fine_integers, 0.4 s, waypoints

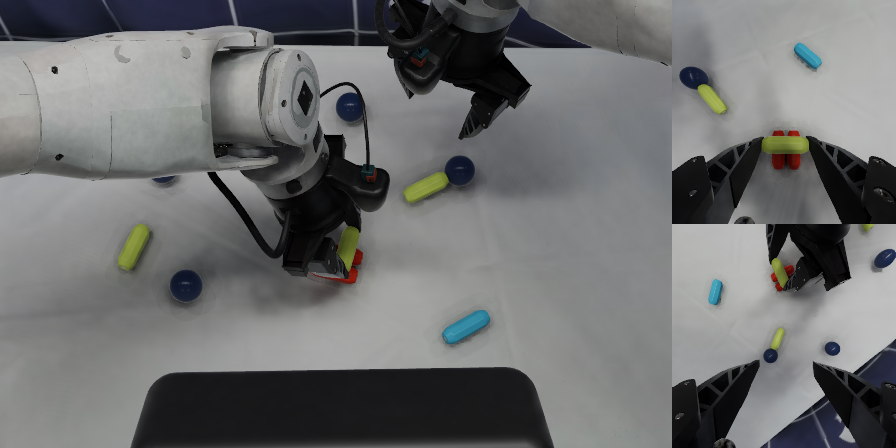R 517 -104 144, -2 8 -100, 65 76 5, 64. L 405 -7 48, -8 -33 -94, -97 25 -1, 51. Camera -1 4 867, 47 0 -88, 1 -100 1
51709,-10353,14394,-10752,-29035,-1086,6392,40466,-695,4809,17419,-22548,3156,5086

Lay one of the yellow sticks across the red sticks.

51693,-10360,14367,-10760,-29020,-1076,6450,40369,-690,3762,17426,-22541,3114,1051
